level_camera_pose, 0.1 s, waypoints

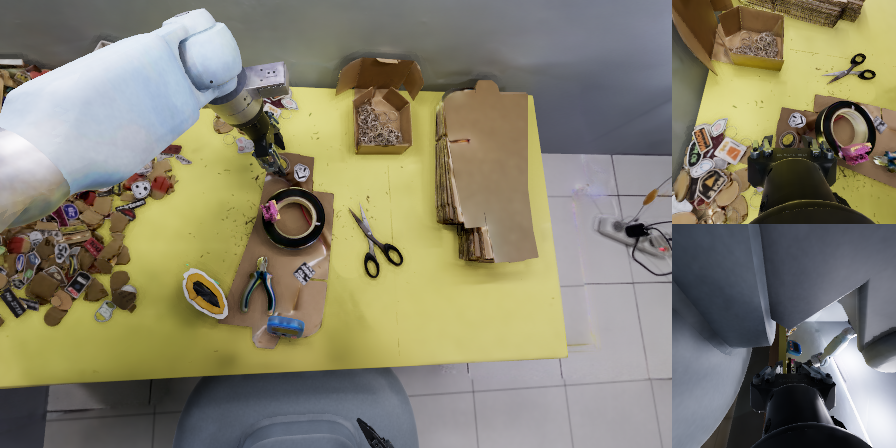R 131 703 -260, -66 0 75, -1 -100 0, 22. L -33 688 263, 32 94 -11, 6 -14 -99, 61. Camera 703, 11 98 18, 99 -11 0
R533676185434500575499400500022 L492672316532594489506486401061

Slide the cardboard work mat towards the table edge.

R533676185435502576499400501022 L491673313533594489507486401061
